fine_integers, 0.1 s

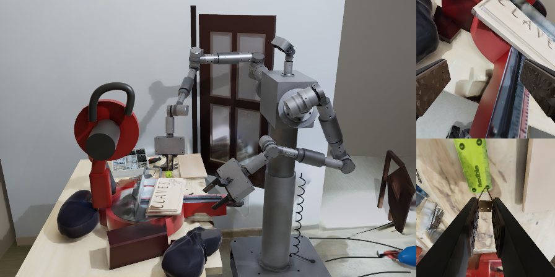R 521 -30 54, 3 16 -99, -99 14 -1, 13. L 366 436 132, 78 -1 -63, 31 -87 39, 78. Camera 512 1712 847, -10 -93 -34, -99 10 0
52096,-2986,5382,-19703,22732,1518,1346,36614,43570,13237,25559,6778,12185,7800

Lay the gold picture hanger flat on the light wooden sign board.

51284,-3990,5577,-21464,21183,1662,878,36515,43766,13236,25560,6781,12183,7800
